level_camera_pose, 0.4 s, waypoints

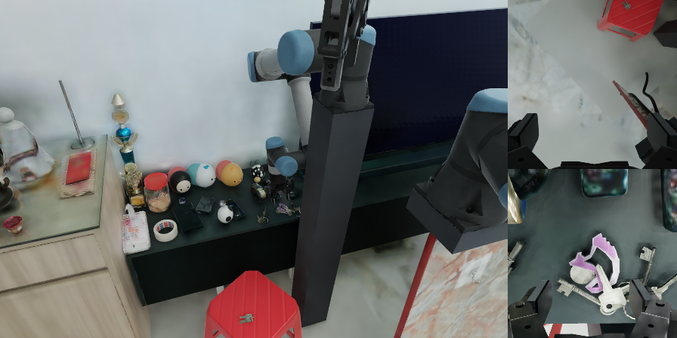R 122 1015 1162, 13 99 -8, 93 -9 37, 60. L 109 155 424, 0 100 -1, 42 1 91, 85. Camera 1212, 0 59 81, 100 0 0
R530754541513599492593491537060 L527539356500600499542501591085

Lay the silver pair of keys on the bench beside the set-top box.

R511727532511599496576494565048
